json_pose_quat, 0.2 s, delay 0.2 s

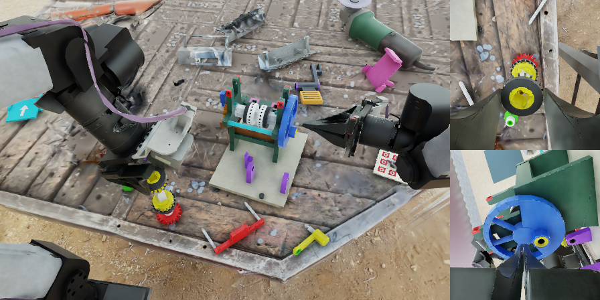R 350 -65 103, 38 92 -11, -37 4 -93, 0. L 180 192 135, -9 -48 -87, -98 22 -2, 46. Camera -82 1 558, 61 15 -78, 15 -99 -8
{"right": {"position": [0.350, -0.065, 0.103], "rotation": [0.667, -0.693, 0.273, -0.010], "gripper": 0.000}, "left": {"position": [0.180, 0.192, 0.135], "rotation": [0.192, 0.602, -0.757, 0.167], "gripper": 0.046}}

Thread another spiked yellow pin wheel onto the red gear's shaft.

{"right": {"rotation": [0.666, -0.694, 0.274, -0.009]}, "left": {"position": [0.180, 0.192, 0.128], "rotation": [0.190, 0.606, -0.754, 0.165], "gripper": 0.001}}
